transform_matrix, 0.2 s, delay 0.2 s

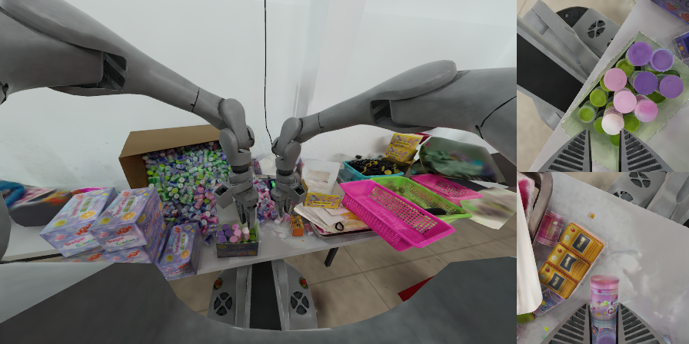R 250 -101 90, 8 -6 -100, -55 83 -10, 27. L 147 62 144, -3 -6 -100, 72 69 -6, 31. Base. Camera -241 24 603, 86 -1 -50, -1 -100 0
right matrix: -0.829 -0.553 0.075 0.250 -0.558 0.827 -0.064 -0.101 -0.027 -0.095 -0.995 0.090; gripper: 0.027
left matrix: -0.694 0.719 -0.029 0.147 0.720 0.692 -0.058 0.062 -0.021 -0.061 -0.998 0.144; gripper: 0.031
base: 0.000 0.000 0.000

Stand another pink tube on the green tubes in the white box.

right matrix: -0.969 -0.237 0.065 0.237 -0.232 0.970 0.076 -0.090 -0.081 0.058 -0.995 0.114; gripper: 0.025
left matrix: -0.881 0.459 -0.116 0.145 0.473 0.840 -0.265 0.046 -0.024 -0.289 -0.957 0.174; gripper: 0.042
